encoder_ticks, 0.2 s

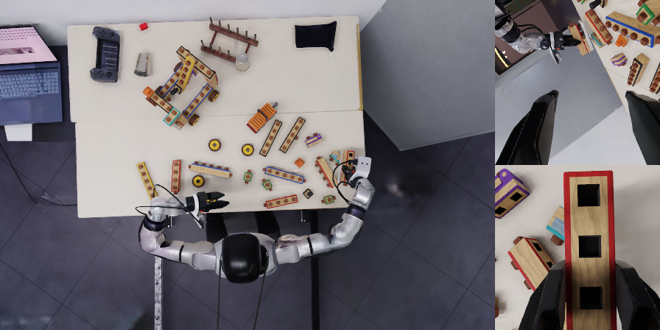R joints -32 -88 28 39 79 52 34, 261 -422 89, 53 7 -84, -21 -96 -21, 31. L joints -36 78 -4 -14 29 -75 -8, 185 63 229, 3 -93 -37, 49 33 -81, 50. Camera 240 -24 1505, 5 -1 -100, -9 -100 0
1688,1044,2363,2492,2947,2639,2436,31,1644,2938,2007,1886,2375,1191,1956,50

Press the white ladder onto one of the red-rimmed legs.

1602,1139,2401,2629,2846,2603,2330,0,1635,2938,1999,1888,2379,1189,1959,51
